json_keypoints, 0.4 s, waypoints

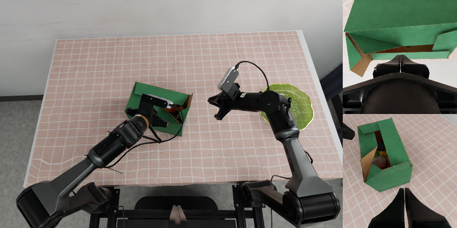R 305 -142 249, 38 58 -72, 83 -56 -1, 0. L 284 66 223, 59 -26 -77, 40 92 0, 0. Camera -6 1 915, 37 0 -93, -4 -100 -2
{"right": {"points": [259.4, -212.1, 334.8, 296.9, -136.5, 248.8, 313.5, -147.6, 248.6]}, "left": {"points": [213.2, 96.5, 315.4, 287.8, 74.7, 223.4, 279.8, 56.4, 223.4]}}

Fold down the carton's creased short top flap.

{"right": {"points": [258.8, -211.5, 334.1, 296.5, -136.2, 248.1, 313.1, -147.3, 247.9]}, "left": {"points": [174.4, 86.0, 300.3, 254.2, 57.7, 214.7, 245.6, 39.6, 215.0]}}
